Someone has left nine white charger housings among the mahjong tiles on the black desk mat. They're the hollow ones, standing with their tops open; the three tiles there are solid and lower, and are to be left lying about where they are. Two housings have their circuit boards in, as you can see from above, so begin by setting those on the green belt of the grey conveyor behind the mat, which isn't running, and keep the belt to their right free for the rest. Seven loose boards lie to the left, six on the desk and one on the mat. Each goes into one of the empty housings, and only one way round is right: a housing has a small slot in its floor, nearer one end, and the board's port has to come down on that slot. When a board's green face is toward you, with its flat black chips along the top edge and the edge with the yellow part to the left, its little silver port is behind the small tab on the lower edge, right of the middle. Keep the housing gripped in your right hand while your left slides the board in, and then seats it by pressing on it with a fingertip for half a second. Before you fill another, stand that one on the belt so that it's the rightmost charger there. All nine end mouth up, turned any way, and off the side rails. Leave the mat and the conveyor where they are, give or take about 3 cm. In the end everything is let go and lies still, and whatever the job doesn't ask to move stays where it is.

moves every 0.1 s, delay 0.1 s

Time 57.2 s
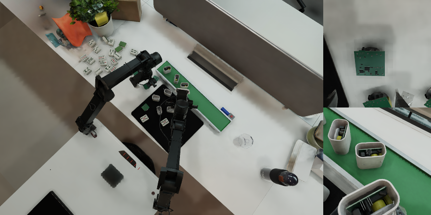C576 R536744332528557577596491472046 L482754355496599489442507581054

R529511524515525503490 L499501497
R518514512509516501490 L498502496
R507506505504507500490 L497503495
R502498502502503500490 L497503496
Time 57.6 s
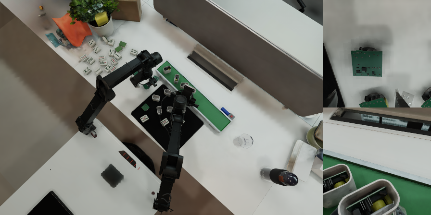C576 R543752338542551575588499452046 L482753355497599490442506581054

R502493501 L497502496
R503494501 L497502496
R502494501 L497502496
R502495500 L497502496
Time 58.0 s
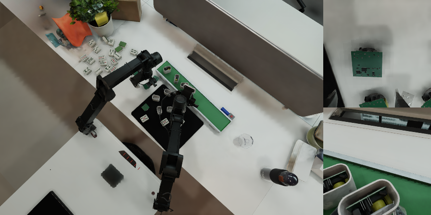C576 R543752339542550576588499452046 L482753355497599490442506581054

R502495500 L497502496
R502495500 L497502496
R502495500 L497502496
R502495500 L498502497
R502495500 L499502497
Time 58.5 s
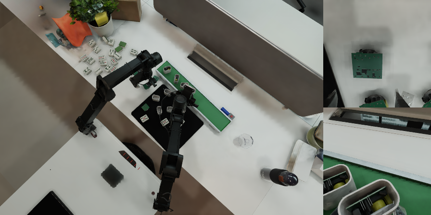C576 R543751339542550575587499452046 L482753355496599489442507581054

R503496500 L499502497
R502496500 L498502497
R502497500 L498502497
R501498500 L498502497
R501498500 L498502498
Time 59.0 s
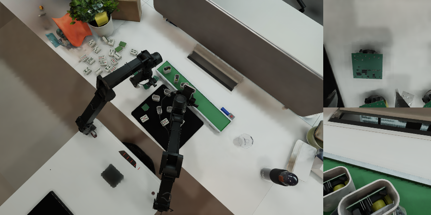C576 R543751339543550575587499451046 L482754355496599489442507581054

R502498500 L499501498
R501498500 L499501497
R501498499 L499502497
R501498499 L498502497
R502498499 L498502497
R501499499 L498502498
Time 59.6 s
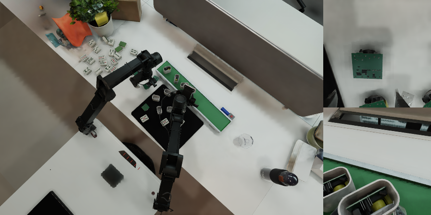C576 R543751339543550575587499451046 L482754355496599489442507581054

R501499499 L499501498
R502498499 L499501498
R503501500501502499490 L500508498
R504504500502504499490 L501515498500499500500
R504509500502504499490 L501520498
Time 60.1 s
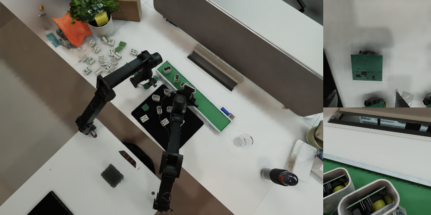C576 R544750339545548576586499449046 L481757354495599488441507581054

R502514500500503500490 L502518499
R500512499 L502515499
R499507499498500500490 L501516498
R499502500499499500517 L500508497500500500473
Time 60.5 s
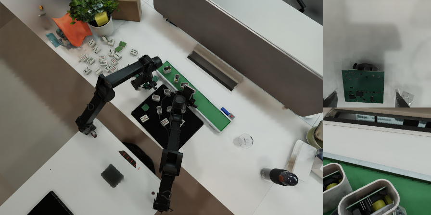C576 R544754339546548575585499448046 L481765354495599489441506580054

R500502499499500500517 L499501497499501500473
R500502499499500500511 L499497498499501500484
R500502499 L498497498499500500489
R499493493 L497484497500500500489
